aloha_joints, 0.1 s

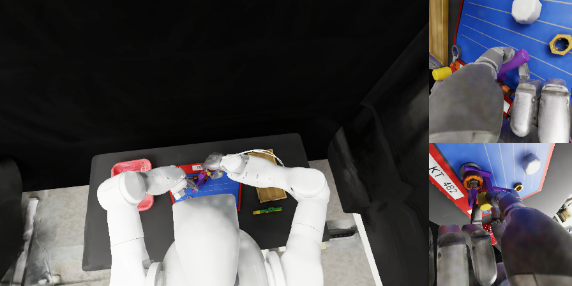R joints 91 -29 -23 82 -97 0 0, 451 -6 128, -8 15 -99, -85 -52 -2, 15, tips -46 -83 193, -43 -106 194, -26 -77 96, -8 -80 90, 10 -87 79. L joints 111 -12 -68 83 16 -7 -18, 395 71 61, -42 -57 -71, 41 57 -71, 15, tips -44 84 190, -44 108 192, -25 79 99, -6 81 93, 14 87 83. Camera 62 -8 1295, 43 -3 -90, -9 -100 -1
[1.937, -0.202, -1.179, 1.449, 0.288, -0.120, -0.323, 0.15, -0.044, 0.084, 0.190, -0.044, 0.108, 0.192, -0.025, 0.079, 0.099, -0.006, 0.081, 0.093, 0.014, 0.087, 0.083, 1.588, -0.499, -0.401, 1.438, -1.693, 0.008, 0.006, 0.16, -0.046, -0.083, 0.193, -0.043, -0.106, 0.194, -0.026, -0.077, 0.096, -0.008, -0.080, 0.090, 0.010, -0.087, 0.079]

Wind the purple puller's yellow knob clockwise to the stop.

[1.937, -0.202, -1.179, 1.449, 0.288, -0.120, -0.323, 0.00, -0.044, 0.083, 0.191, -0.044, 0.108, 0.192, -0.025, 0.079, 0.099, -0.006, 0.081, 0.093, 0.014, 0.087, 0.083, 1.588, -0.500, -0.400, 1.440, -1.692, 0.009, 0.005, 0.00, -0.046, -0.082, 0.193, -0.043, -0.106, 0.194, -0.026, -0.077, 0.096, -0.008, -0.080, 0.090, 0.010, -0.087, 0.079]
